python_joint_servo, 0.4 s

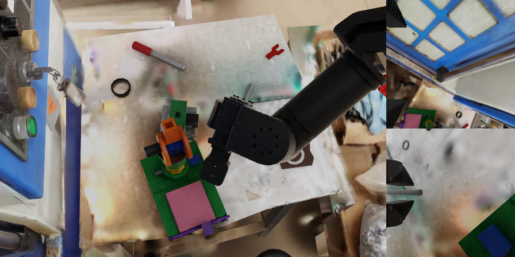R joints -89 -58 128 -127 32 63 78, 403 -345 36, 19 -46 -87, 93 37 1, 24. L joints 136 39 -172 -118 -164 69 48, 265 234 528, 54 -9 -84, -16 -99 0, 108. Camera 169 35 1039, 26 -26 -93, -71 -71 0
right.servo_j([-1.561, -1.012, 2.232, -2.215, 0.551, 1.092, 1.367])
right.gripper.move(0.024)
left.servo_j([2.376, 0.675, -2.997, -2.066, -2.861, 1.204, 0.838])
left.gripper.move(0.108)

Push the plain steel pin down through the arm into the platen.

right.servo_j([-1.533, -1.012, 2.217, -2.176, 0.524, 1.070, 1.334])
right.gripper.move(0.023)
